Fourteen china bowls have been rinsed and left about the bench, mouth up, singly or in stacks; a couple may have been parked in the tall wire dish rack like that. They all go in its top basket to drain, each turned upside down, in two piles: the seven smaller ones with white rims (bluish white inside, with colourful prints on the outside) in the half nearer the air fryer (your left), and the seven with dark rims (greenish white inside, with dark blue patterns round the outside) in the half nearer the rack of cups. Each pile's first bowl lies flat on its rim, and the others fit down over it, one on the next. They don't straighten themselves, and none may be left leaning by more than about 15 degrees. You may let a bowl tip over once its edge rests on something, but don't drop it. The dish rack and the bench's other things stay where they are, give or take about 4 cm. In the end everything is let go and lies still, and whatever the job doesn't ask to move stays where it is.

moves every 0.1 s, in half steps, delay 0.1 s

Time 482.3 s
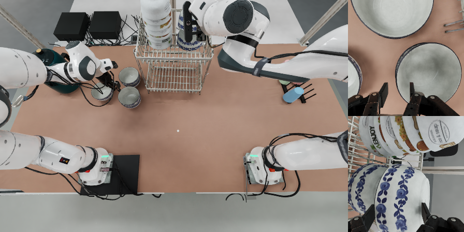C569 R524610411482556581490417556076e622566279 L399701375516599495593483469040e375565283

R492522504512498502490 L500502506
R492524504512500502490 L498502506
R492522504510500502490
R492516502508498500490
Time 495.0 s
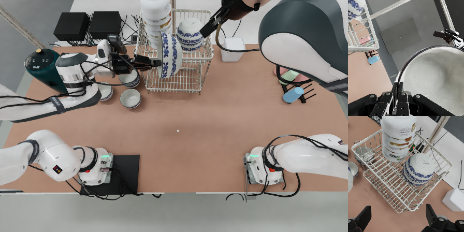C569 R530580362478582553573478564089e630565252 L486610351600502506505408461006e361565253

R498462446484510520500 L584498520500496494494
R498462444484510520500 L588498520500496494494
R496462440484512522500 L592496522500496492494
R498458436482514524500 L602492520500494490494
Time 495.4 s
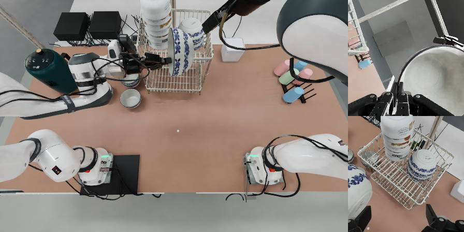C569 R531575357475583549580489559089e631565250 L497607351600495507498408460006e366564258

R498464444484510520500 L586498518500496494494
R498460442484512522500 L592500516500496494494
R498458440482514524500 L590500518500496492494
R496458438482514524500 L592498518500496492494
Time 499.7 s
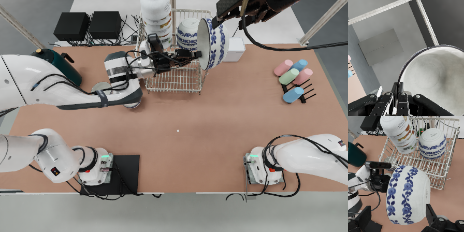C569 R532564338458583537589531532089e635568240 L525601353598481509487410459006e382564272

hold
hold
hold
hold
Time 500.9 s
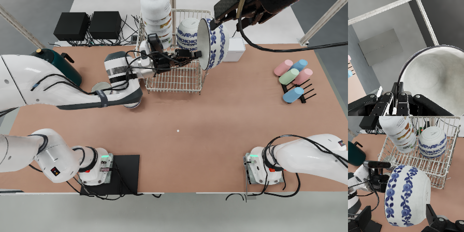C569 R531566339459583536590531532089e635568241 L525601353598481509487410459006e382564272

R502526506
R502524504
R502522504
R502524504
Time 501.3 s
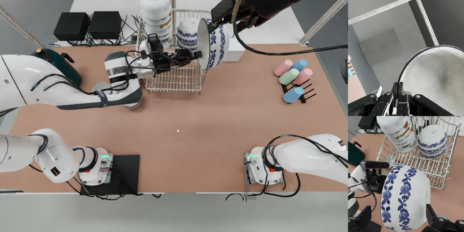C569 R531570340459584536590531531089e635568241 L525601353598481509487410459006e382564272

R502524504
R502522504
R504520502
R504516500
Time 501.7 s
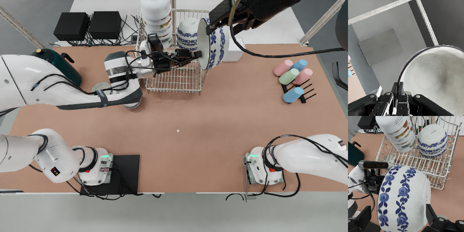C569 R530571341459584536590531531089e635568240 L525601353598481509486410459006e382564272

R506512498
R506510498
R506510498
R506508496
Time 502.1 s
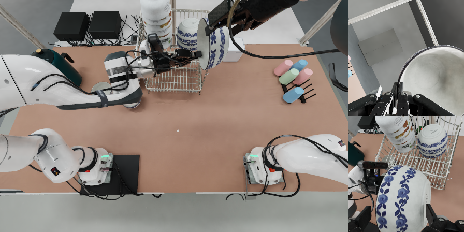C569 R530572342458583536590531532089e635568240 L525601353598481509486410459006e382564272

R508506494
R508502492
R506500492
R504498496
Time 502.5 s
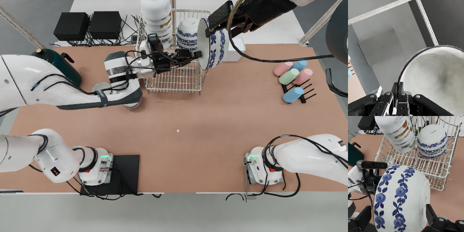C569 R530573341458583537590531532089e635568239 L525601353598481509486410459006e382564272

hold
hold
R498500506
R498500504
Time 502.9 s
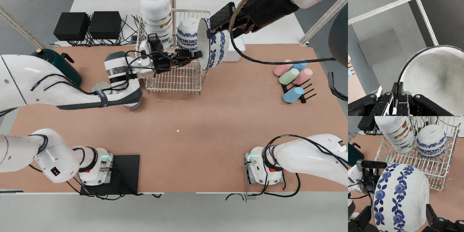C569 R531573341459583538590530532089e636569237 L525601353598481509486410459006e382564272

R496500502
R496500502
R494500502
R494500502
R494500502
R494500502
R494500502
R494500500
R496498500
R496496500
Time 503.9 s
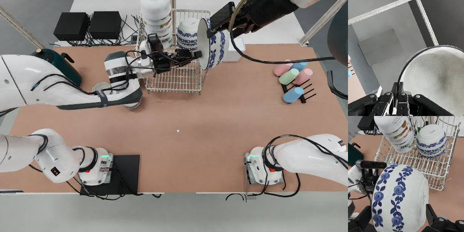C569 R531574341458583538590531532089e636568238 L525601353598481509486410459006e382564272

R498496500
R500496500
R500496500
hold
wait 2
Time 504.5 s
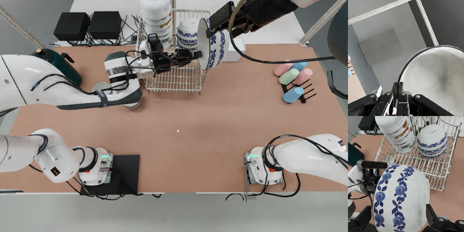C569 R531573341458583538590531532089e636568238 L525601353598481509486410459006e382564272

hold
R502500500498502498460
R502500500498502498460
R502500498498502498460
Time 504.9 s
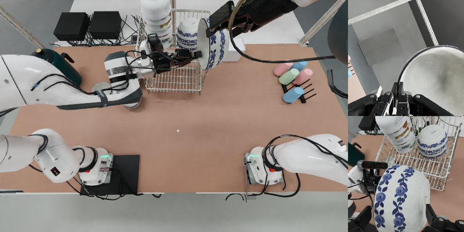C569 R530573341458583537589531532083e636568238 L525601353598481509486410459006e382564272

R502502498500502498460
R504502498500502498460
R504502498500502498460
R504502498
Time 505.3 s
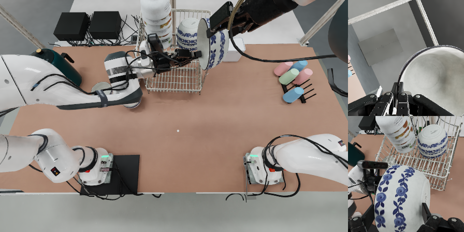C569 R530573341458583537589531532077e635568239 L525601353598481509486410459006e382564272

hold
hold
hold
hold
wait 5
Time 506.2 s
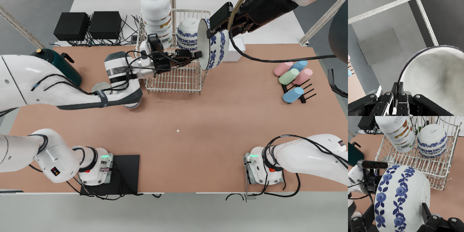C569 R530573341459583537590531531077e635568239 L525601353598481509486410460006e382564272

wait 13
L498500502502498500534
L500500502502498500534
L500500500502498500533
R492492500 L502504494500500502520
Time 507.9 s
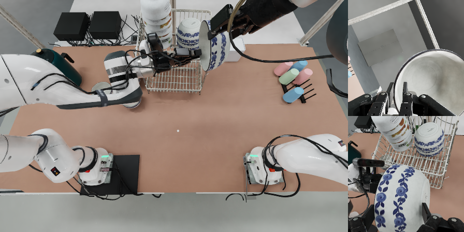C569 R532575342461585537591529530077e635568239 L524600355598481510486410459033e382564272

R488486498504496506490 L504510490500500502507
R486484496504496506490 L504510488
R486484496504496506490 L504510488
R490488494502496504490 L502510490
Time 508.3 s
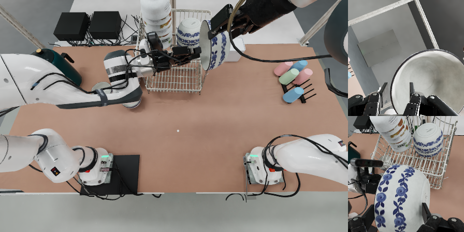C569 R532574342460584538591529530077e635568239 L525600354598481509486410459039e382564272

R492492492 L500510494
R494494492 L498508498
R494496494 L498504500
R496498496
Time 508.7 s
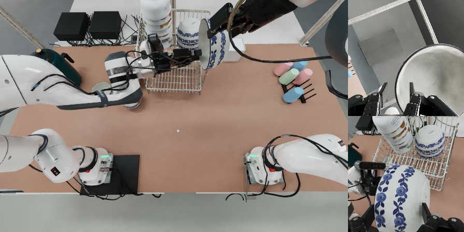C569 R531573342460583538590530531077e635568238 L525601353598482509487410459039e382564272

R502498500 L486500500
R510498502 L474500498
R522500502498496498490 L450506496
R534502502496494496490 L426506494
